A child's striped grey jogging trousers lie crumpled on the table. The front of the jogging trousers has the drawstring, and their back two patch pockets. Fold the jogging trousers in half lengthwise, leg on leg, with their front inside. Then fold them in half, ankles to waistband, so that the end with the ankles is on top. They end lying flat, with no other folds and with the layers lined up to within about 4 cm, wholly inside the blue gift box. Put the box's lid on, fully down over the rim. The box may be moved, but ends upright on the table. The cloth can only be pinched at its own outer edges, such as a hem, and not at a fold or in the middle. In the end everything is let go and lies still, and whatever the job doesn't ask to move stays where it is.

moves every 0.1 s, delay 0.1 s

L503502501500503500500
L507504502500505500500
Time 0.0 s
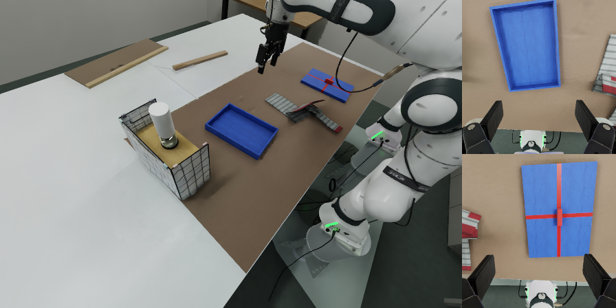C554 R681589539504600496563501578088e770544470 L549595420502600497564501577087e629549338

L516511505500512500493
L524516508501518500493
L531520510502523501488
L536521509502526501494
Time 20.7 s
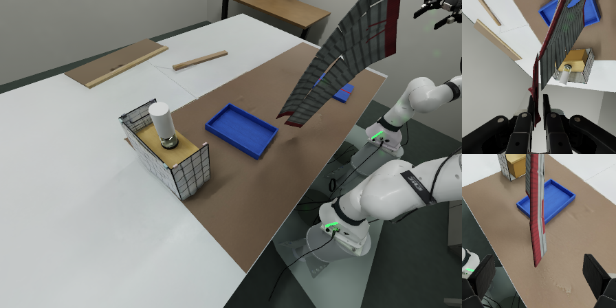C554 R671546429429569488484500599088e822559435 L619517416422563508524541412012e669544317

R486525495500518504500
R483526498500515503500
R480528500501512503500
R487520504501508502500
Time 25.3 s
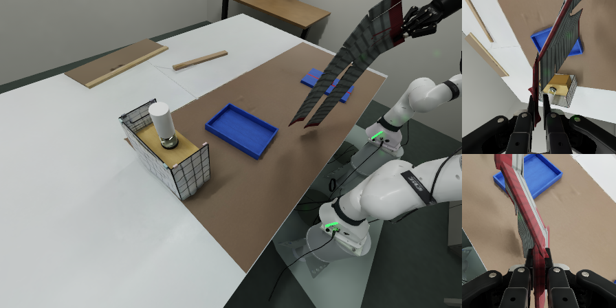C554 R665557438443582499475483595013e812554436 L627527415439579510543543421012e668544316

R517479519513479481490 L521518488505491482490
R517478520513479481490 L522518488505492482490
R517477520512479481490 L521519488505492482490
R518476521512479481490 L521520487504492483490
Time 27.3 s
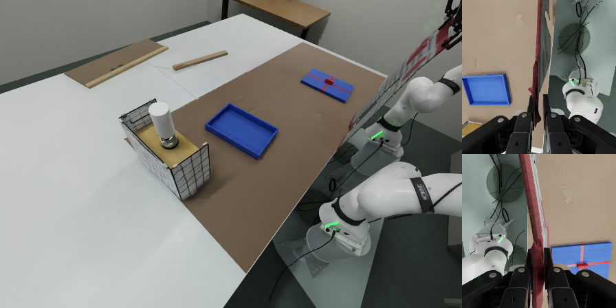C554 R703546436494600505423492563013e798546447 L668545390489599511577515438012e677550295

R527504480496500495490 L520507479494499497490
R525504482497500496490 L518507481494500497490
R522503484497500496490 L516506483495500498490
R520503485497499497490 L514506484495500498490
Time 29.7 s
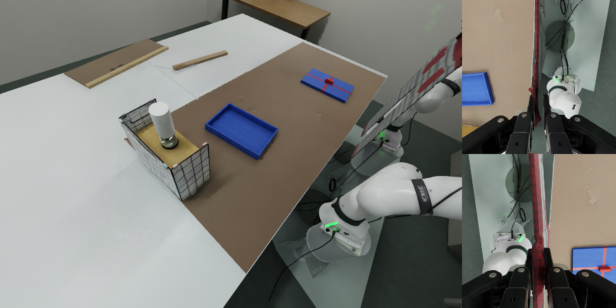C554 R714548427500600499422500563013e803548446 L678547381494600505578507437012e678551291

L499499501
L499499501
hold
hold
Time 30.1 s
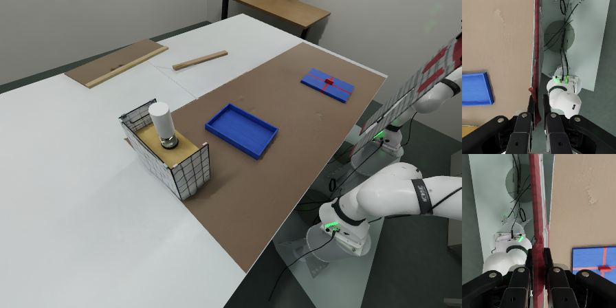C554 R714548427500600499422500563013e803548446 L678548381494600504578507437012e678551291

hold
L500498500
hold
R499501501 L499500501
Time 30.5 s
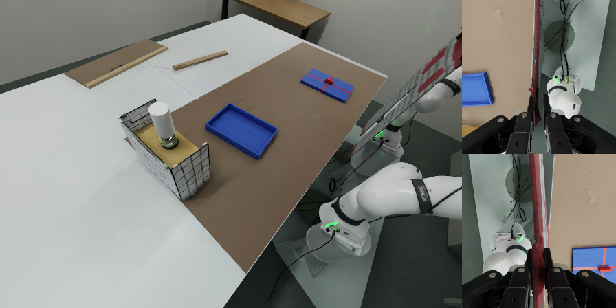C554 R714548427500600499422500563013e803548445 L678547381494600505578507437012e678551291

R498502502 L498501501
R495505504 L495505503
R493508506 L493508505
R489512509501500501490 L489513508
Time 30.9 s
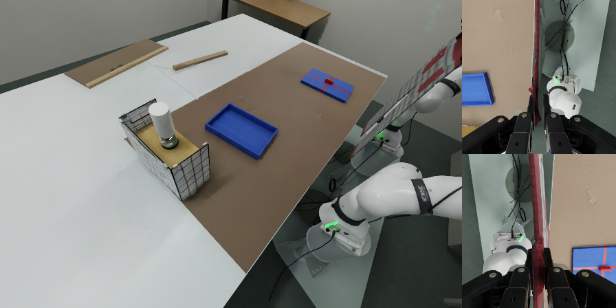C554 R714549428501600499423501563013e803548445 L678547382495600504578507437012e678551291

R485516511 L485517511
R480519515502499504490 L480521515
R477522519503499504490 L476524518
R474523524503499505490 L472526520502501502490
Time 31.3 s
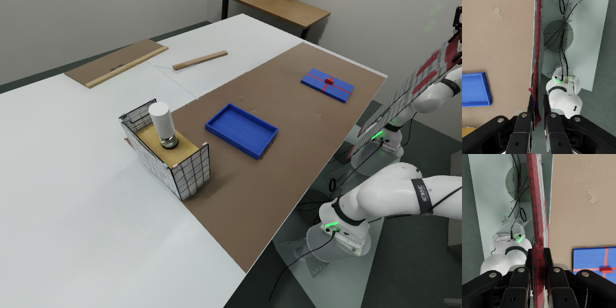C554 R710553429501600499423501564013e804548445 L675551385496600503579505438012e677551292

R473523528504499505490 L469527522502502502490
R470524531504499504490 L466528524503502503490
R468524533504498504490 L463528526503502503490
R466525534503498504490 L461529526503502503490
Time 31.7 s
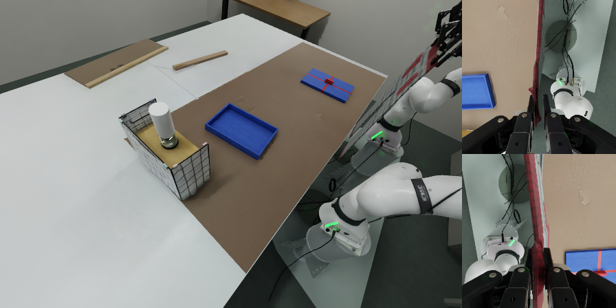C554 R703560436499600500423499564013e804548445 L667558391496600503579505439012e677550292

R464525534503498503490 L460529526503502503490
R463525534503498503490 L460529526503502503490
R462525534504498503490 L460529526503502503490
R462525534504498503490 L461528526503502504490
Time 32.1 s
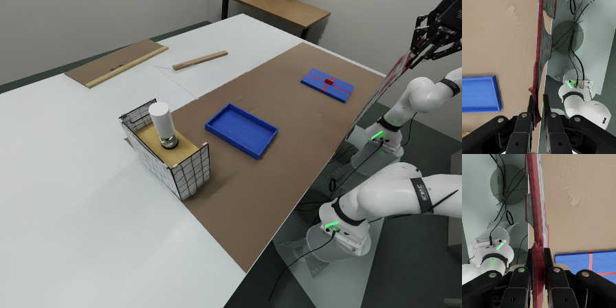C554 R695566443498600500424498565013e802548446 L658564398495600504579506439012e676550294

R462524533504497503490 L461528526502503504490
R463524533504497502490 L461528526502503504490
R463524532504497502490 L460528526502503504490
R462524532504497502490 L460528526503503504490
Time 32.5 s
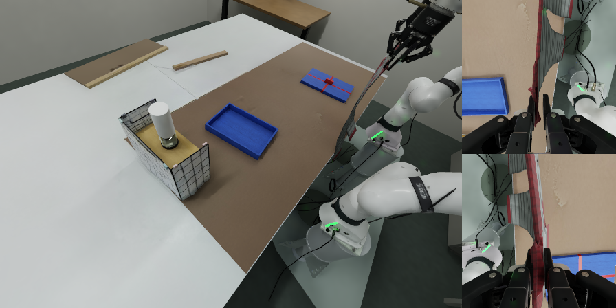C554 R684574452496600501424496565013e797546447 L647572407494600505579508439012e673548297

R462525532504497502490 L460527526503502504490
R462525532504497502490 L461527525502502504490
R462526531504497502490 L461528525502503503490
R462527530503497502490 L462530525502503503490
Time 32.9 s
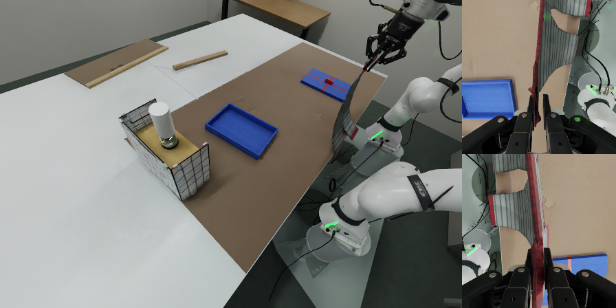C554 R674581461495600502424495565013e791545450 L637579415493600506579509440012e670546302

R462529530503497502490 L462531525502503503490
R472522522503497502490 L471524517501503503490
R473524522503497501490 L472525516501503503490
R472526522504497501490 L471527517501503503490
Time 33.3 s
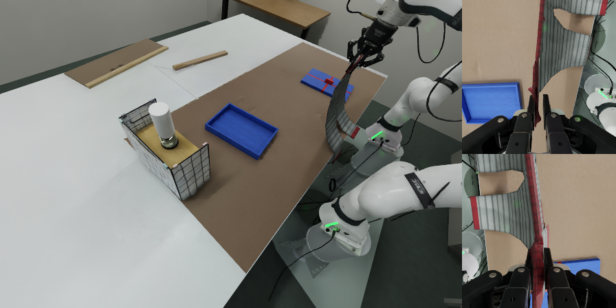C554 R666588467495600501424495565013e786544452 L630586422494600506579508440012e667545307

R475522519504497501490 L474523513501503503490
R473527520503497501490 L472527515501503502490
R471530522503496500490 L470530517501503502490
R475526519503496500490 L474526514501503502490
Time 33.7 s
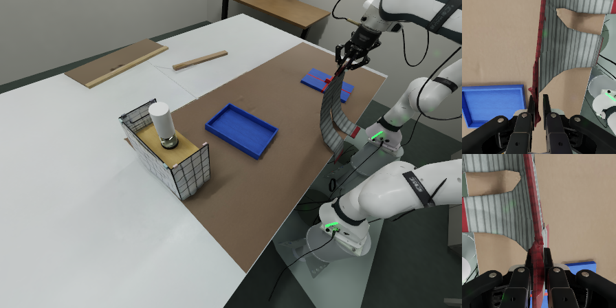C554 R660594472495600501425495565013e781544455 L624593427494600505579508440012e664544311

R472529520503496500490 L473529515500503502490
R470530521503497501490 L471531517500503502490
R473525518504497501490 L475526514501504503490
R472528520503496500490 L473528516501504502490
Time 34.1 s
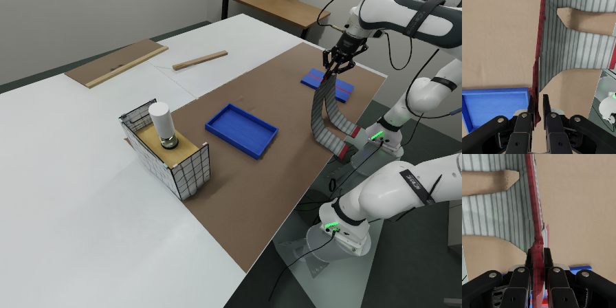C554 R653603478496600501425496566013e774544458 L616602432496600504580506440012e659543317

R470530521503496500490 L471530517500503502490
R473525518503496500490 L474525514500503503490
R470527519503496500490 L473527516500503502490
R467528520503496501490 L471528519501504502490
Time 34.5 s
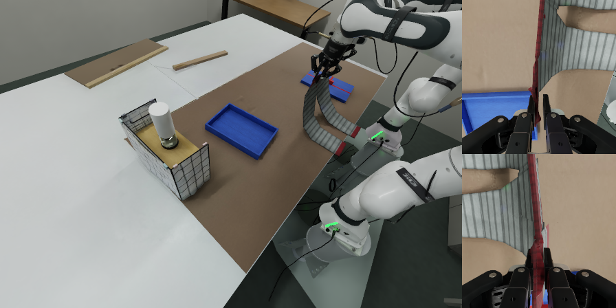C554 R648611483497600500425497566013e768544461 L610610437497600503580505440012e654543323

R469523517503496501490 L475522516501504502490
R467525518503496500490 L472524518501504502490
R465527520503496500490 L471525521500504502490
R468523517503496500490 L474521518500504502490
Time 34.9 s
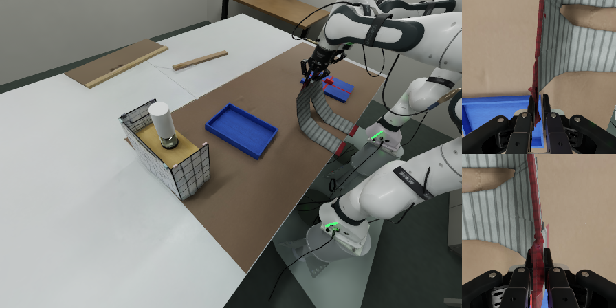C554 R642619489497600500425498566013e762546465 L604618442497600503580504440012e649544329

R466527518503496500490 L473524520500503502490
R464529519503496500490 L471526522501503502490
R468524516503495500490 L474521519501504502490
R466527517503495500490 L473524520501504502490
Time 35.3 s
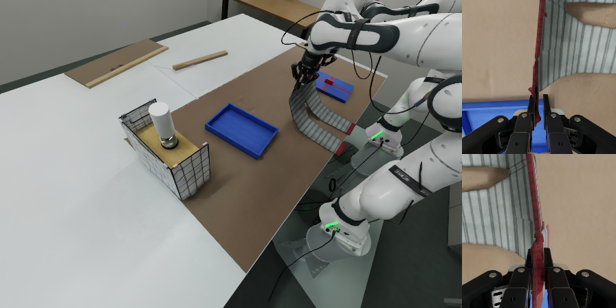C554 R636626494498600499425499566013e754548469 L597626447499600502580502440012e643546336

R464529519503495500490 L471525522500504502490
R467525516503496501490 L474521519500504502490
R465528517503496500490 L473523521500504502490
R464531519503496500490 L471526523501504501490
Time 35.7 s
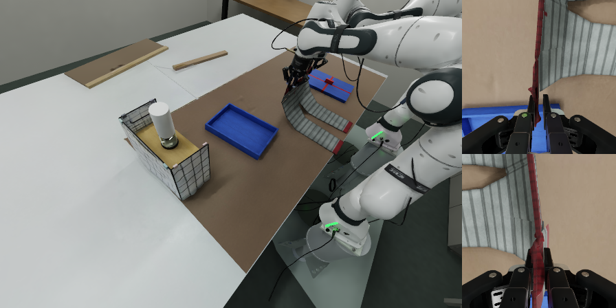C554 R629633499498600499425499566013e747552474 L591633452500600500580501440012e637549342

R467526515503495500490 L474521519501504502490
R465529517503495500490 L472524521501504502490
R463531518504495500490 L470525522500504502490
R466527515504496500490 L475520520501504502490
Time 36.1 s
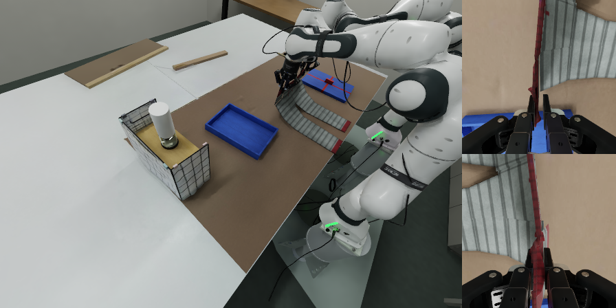C554 R624640504499600498425500566013e741556477 L585640456501600500580499440012e632552348

R464530516503496500490 L473523522500504501490
R462533517502495499490 L471526523500504501490
R466528514503495499490 L475521520500504501490
R466531514501495497490 L475524520499504500490
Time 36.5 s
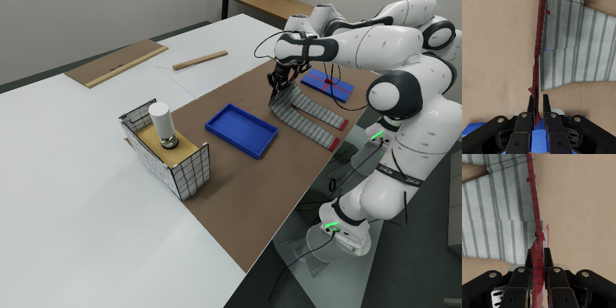C554 R617648510499600497425501566013e732563482 L578649462503600499580497440012e625558356

R469531512500495496490 L476523519498504499490
R471530511500495494490 L477522517497504498490
R477523507501496495490 L483515512497504499490
R478521504501496495490 L485512510496504499490
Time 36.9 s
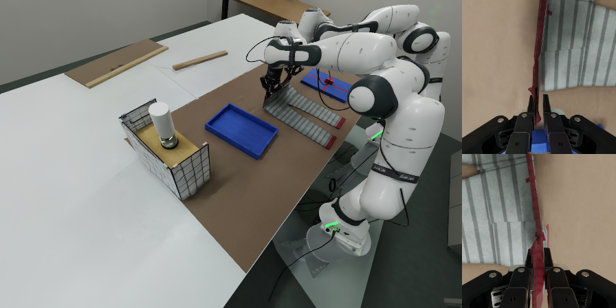C554 R611656515502600493425506566013e725571486 L573657467506600498580494440012e620565362

R480519502501495495490 L487509508496504499490
R482517501501495495490 L488507507496505499490
R482517500501495495490 L489507507497505499490
R483516499502495495490 L490506506497505500490
